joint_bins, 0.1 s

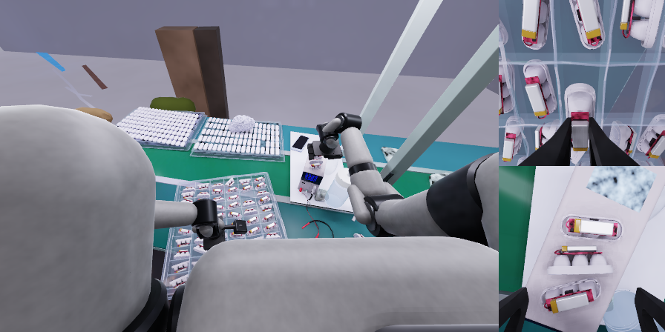R joints -18 9 4 -92 27 87 17, 591 -255 201, 34 -7 -94, -4 -100 7, 81. L joints -39 55 -88 -115 11 56 -18, 287 175 71, -1 0 -100, -99 -15 1, 13. Torso joints 706. Base. Camera 60 62 705, 69 -1 -72, -2 -100 0

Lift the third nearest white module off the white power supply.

128 128 127 131 127 125 127 228 129 122 128 130 128 137 129 0 128 128 128 128
